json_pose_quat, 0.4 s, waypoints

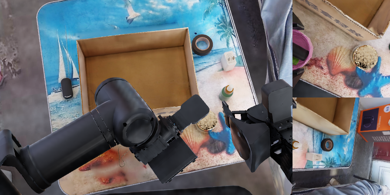R 362 -235 158, 81 10 -58, 15 -99 4, 105. L 293 -32 65, 8 -16 -98, -90 -45 0, 68. Camera 164 36 985, 27 -6 -96, -20 -98 0
{"right": {"position": [0.362, -0.235, 0.158], "rotation": [0.016, -0.887, -0.075, -0.456], "gripper": 0.105}, "left": {"position": [0.293, -0.032, 0.065], "rotation": [0.046, 0.847, -0.525, 0.077], "gripper": 0.068}}

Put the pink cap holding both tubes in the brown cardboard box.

{"left": {"position": [0.352, -0.005, 0.154], "rotation": [0.036, 0.925, -0.368, 0.086], "gripper": 0.026}}
